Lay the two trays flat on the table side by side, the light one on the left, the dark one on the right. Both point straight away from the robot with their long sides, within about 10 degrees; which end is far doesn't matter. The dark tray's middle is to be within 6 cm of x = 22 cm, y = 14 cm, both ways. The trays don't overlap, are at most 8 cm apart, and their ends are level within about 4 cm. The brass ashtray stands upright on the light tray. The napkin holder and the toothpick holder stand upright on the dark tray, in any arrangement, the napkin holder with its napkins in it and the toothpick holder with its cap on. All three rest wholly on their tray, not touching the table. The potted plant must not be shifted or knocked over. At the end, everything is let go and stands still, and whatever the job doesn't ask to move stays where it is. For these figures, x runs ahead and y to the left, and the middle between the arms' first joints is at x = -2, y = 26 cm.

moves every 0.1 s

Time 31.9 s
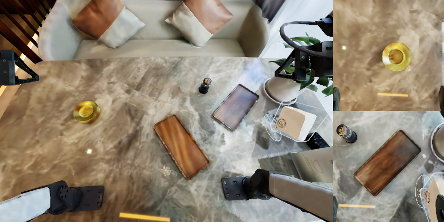C564 R587566310497590544600501504098 L410566302499590543600498506098

R492506497498498499495
R485512494497496499495
R475521489494493498489
R470524485493493498492
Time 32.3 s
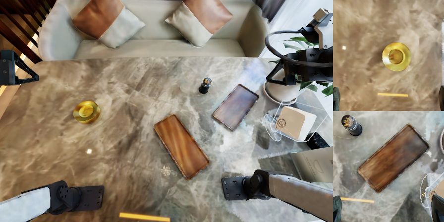C564 R581571309495592539599500512088 L410566302499590543600498506098

R471521485494494497500
R472521485495495497490
R473523486495495497490
R472525485494495497494
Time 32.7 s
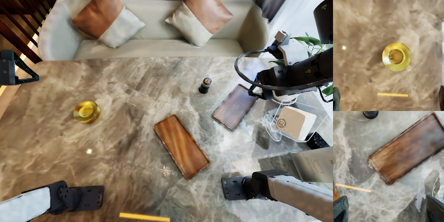C564 R570579304494595531597499523076 L410566302499590543600498506098

R481517489496498497500
R481516489496498497490
R478519488495497497491
R472525485493494497495
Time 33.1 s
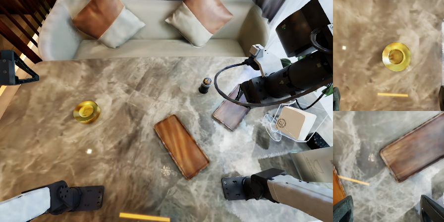C564 R561585300494597525595498530067 L410566302499590543600498506098

R480520488494497497500
R481521490494497497490
R478523490494497496490
R472529486492494496495
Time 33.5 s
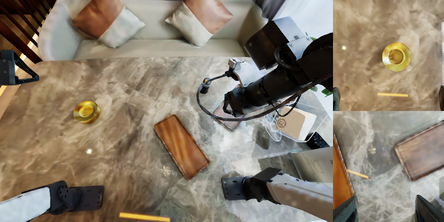C564 R553592297494598519593498538057 L410566302499590543600498506098

R480522489493496497500
R481522490493497497490
R477523489493496497490
R470529484491494496495
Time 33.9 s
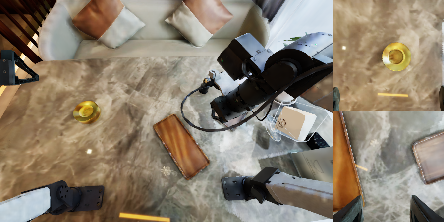C564 R545599294496599513589498545048 L410566302499590543600498506098

R479523486493496496500
R482520488493497497492
R484517489494498498492
R483519488493497497495
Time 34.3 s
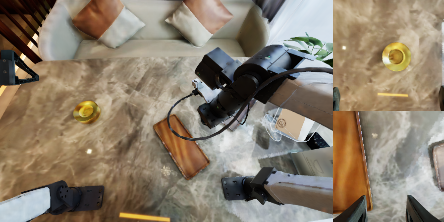C564 R537605292498600508587498550040 L410566302499590543600498506098

R485518487493497497500
R488515488494498498500
R493510490495499499500
R495509490495499498500
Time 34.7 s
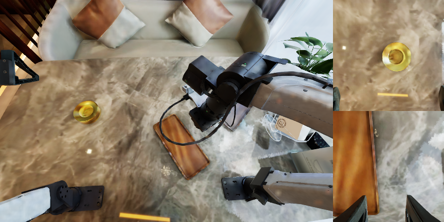C564 R533608291498600506585498553039 L410566302499590543600498506098

R496509490495499498500
R496510490495499498500
R495510490495499498500
R496510490495499498500
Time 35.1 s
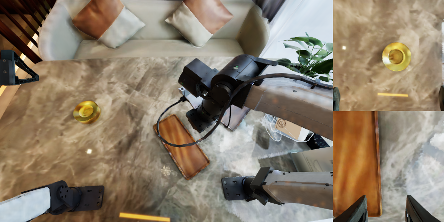C564 R531610290499600504584499554039 L410566302499590543600498506098

R496510489494499497500
R498508490495499498500
R500506491495500498500
R502504492496500498500
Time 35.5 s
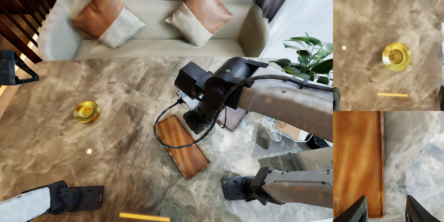C564 R529611289499600503583499555039 L410566302499590543600498506098

R503503492496500498500
R503503492496500498500
R503503492496500498500
R503503493497500498500
R503503494497500498500
R503502495
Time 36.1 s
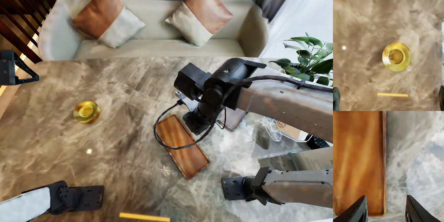C564 R529612288500600501583500556039 L410566302499590543600498506098

R503501496
R502501498
hold
hold
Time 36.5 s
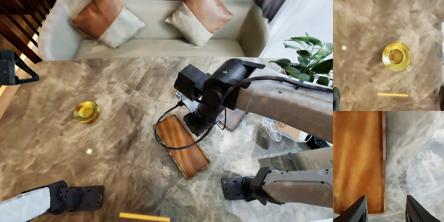C564 R530612287501600499583500555039 L410566302499590543600498506098

hold
R500508499
R500517499
R499530498501501500500
R495535500502501502500
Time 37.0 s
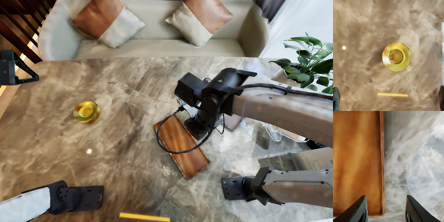C564 R532619284504600497583499555039 L410566302499590543600498506098

R493530503503501503500
R491526507504501504500
R489522509505501504500
R490519507504501504500
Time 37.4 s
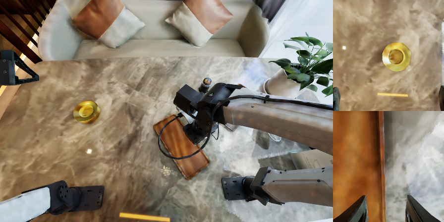C564 R532627284504600497584499555039 L410566302499590543600498506098

R492517507504501503500
R493513507504501503500
R493508507503501503500
R494508507503500503500
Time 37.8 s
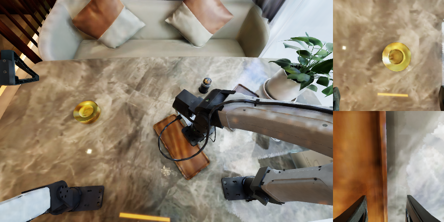C564 R531632284503600498584499554039 L410566302499590543600498506098

R494508506503500502500
R496509505
R496509505
R496508506
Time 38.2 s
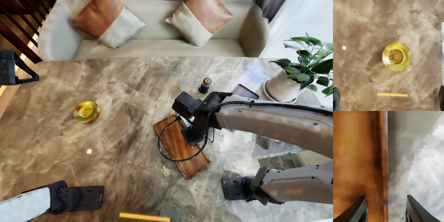C564 R531635284502600498584499554039 L410566302499590543600498506098

R496508506
R496506505
R496505505
R497505505
R497506504
R497506504
R497505504
R497505504
R497505504
R497505504
R497505504
R497505504
R497505504
R497505504
R497503504501500501480
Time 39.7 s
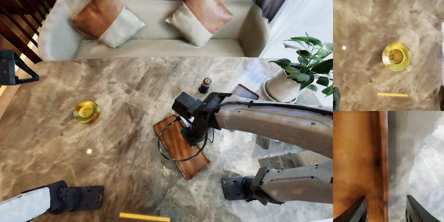C564 R531635284502600498584500554034 L410566302499590543600498506098

R497500504501500501480
R499500505502500500470
R501500505502500499479
R501500504502500500494
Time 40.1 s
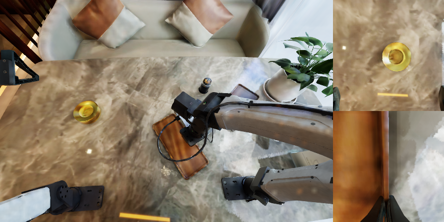C564 R530635284500600498584501554006 L410566302499590543600498506098

R500500504501500500494
R500500504501500500494
R500493503
R500486503
R500475503
R500463504
R499460505
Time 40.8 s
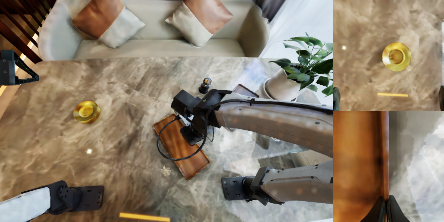C564 R530633284502600496584500554006 L410566302499590543600498506098

R498460504503500502494
R500469502503500502494
R501478501
R501483502
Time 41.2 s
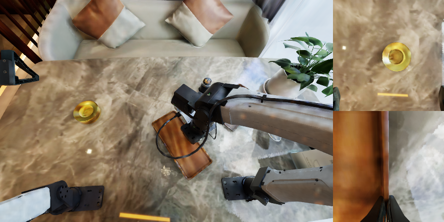C564 R530627284503600497584500554006 L410566302499590543600498506098

R499484504503500502494
R498484505503500503494
R497484506503500503494
R497486505503500503494
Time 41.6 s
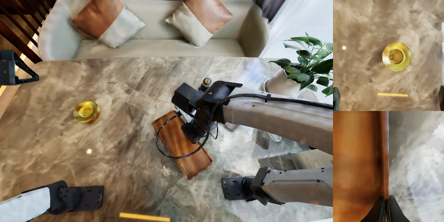C564 R530624284502600498584500554006 L410566302499590543600498506098

R498491503502500502494
R500497501
hold
hold
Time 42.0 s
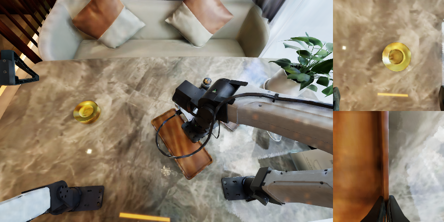C564 R530623284501600499584500554006 L410566302499590543600498506098

hold
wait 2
R493501504500504500494
R488502507500507500494
R477504513500514500494
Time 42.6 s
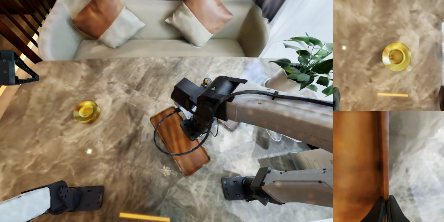C564 R527622286499600500586501551006 L410566302499590543600498506098

R471508515499520499494
R465510517499525499494
R461509517499528499494
R462510516499529499494
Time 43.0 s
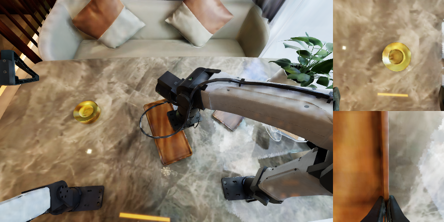C564 R516623293499600500595501531006 L410566302499590543600498506098

R465510514499528498494
R478510507498521498494
R487515502498516497494
R493520500498512497494
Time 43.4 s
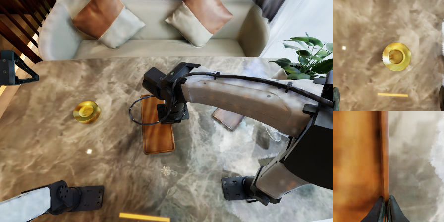C564 R508625297499600500599501511006 L410566302499590543600498506098

R495519499498508497494
R495520499499505498494
R494519499500503499494
R494520499
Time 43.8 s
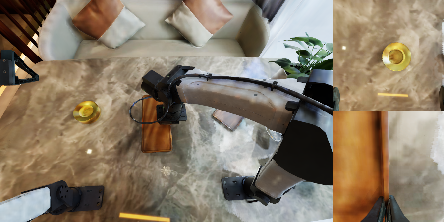C564 R507628298499600499600501506006 L410566302499590543600498506098

R496520498
R499521496
R501522495
R502523495
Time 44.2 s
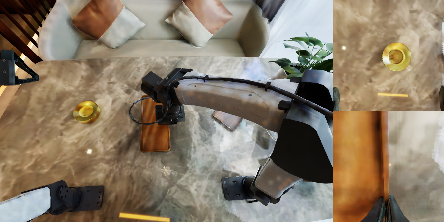C564 R506630298499600500600501506006 L410566302499590543600498506098

R501523495
R501522495
R502519495
R502516495
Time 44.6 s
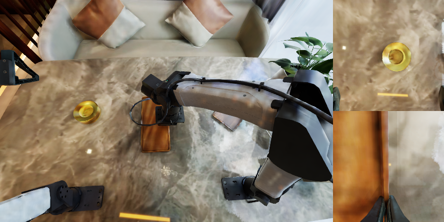C564 R506632299499600500600501506006 L410566302499590543600498506098

R502515495
R502514494
R502514494
R503514494498500497494
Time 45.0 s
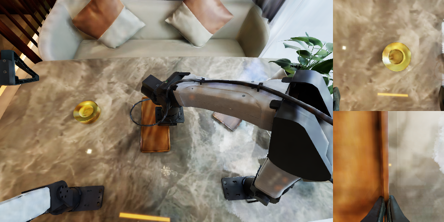C564 R506633298499600500600501506006 L410566302499590543600498506098

R503512495
R502508497
R501503499
R501503499
R501503499
R501503499
R501503500
R501503500
R501503500
R501503500
R502503500
R502503499
R502501499500500499514
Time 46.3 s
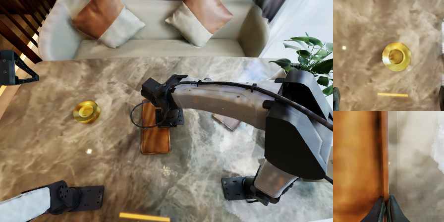C564 R506635297500600499600500505007 L410566302499590543600498506098

R502500499500500499514
R502490499500500499512
R499480498
R498467499
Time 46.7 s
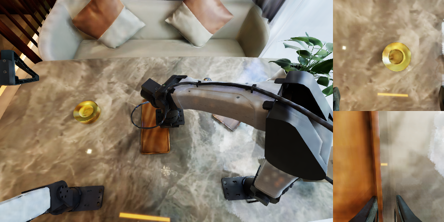C564 R507635297503600500600497506019 L410566302499590543600498506098

R498453500
R510448507499505503500
R524449511499508503500
R538457514499512503500
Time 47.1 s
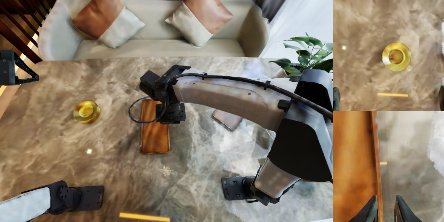C564 R508628298503600499600497504019 L410566302499590543600498506098

R544462519500515503500
R545469519500515503500
R532477510499510503500
R532479509499510503506
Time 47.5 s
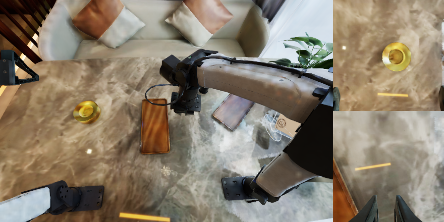C564 R522623306503600499599497487020 L410566302499590543600498506098

R534478512500510503506
R540476515501512504500
R531476512501510504500
R531476511501509504500
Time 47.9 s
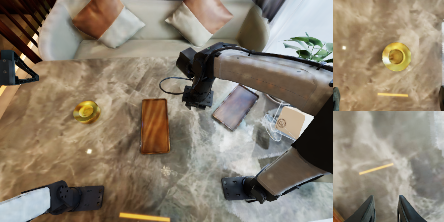C564 R532622312503600498596496474025 L410566302499590543600498506098

R532477512501509503500
R538476514501511503500
R531476511501509504500
R531475511502509504506
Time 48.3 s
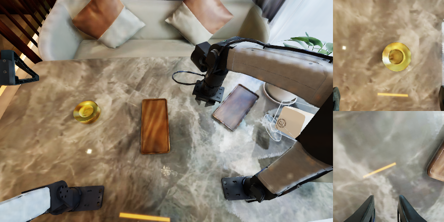C564 R543621316504600497593495462026 L410566302499590543600498506098

R532474513502509504506
R537473516503511504500
R529473514503508504500
R528473515503508504500
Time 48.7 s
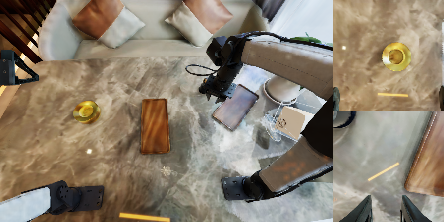C564 R553620321503600496587496452030 L410566302499590543600498506098

R530474516503509504500
R535475518503511503500
R530479513502509503500
R526483511500507503500
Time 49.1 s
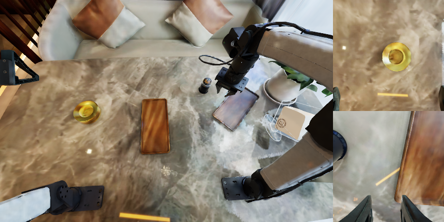C564 R563616327502600499581498441030 L410566302499590543600498506098

R523485509499506503500
R522485510500506503500
R522485508500506503500
R518484506500505503500
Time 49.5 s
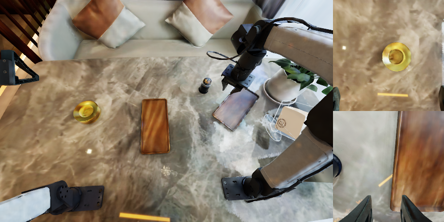C564 R569616330502600498577497436030 L410566302499590543600498506098

R511485504500502503500
R508485503501502503505
R508485502501502503505
R510485503501502503500
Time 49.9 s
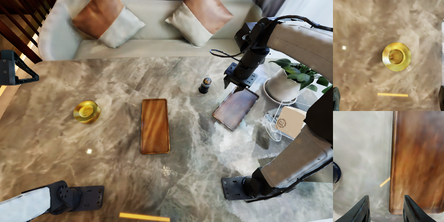C564 R572616331502600498575497434035 L410566302499590543600498506098

R511485504501503503500
R511486504501503503500
R510486503501502503500
R507486502
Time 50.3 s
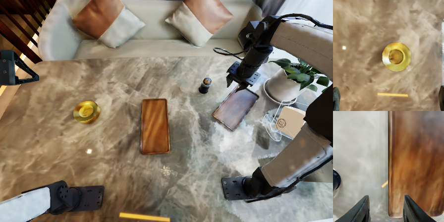C564 R574616332502600498573497432035 L410566302499590543600498506098

R505486501
R503486500
R502486500
R502486500
R502486500
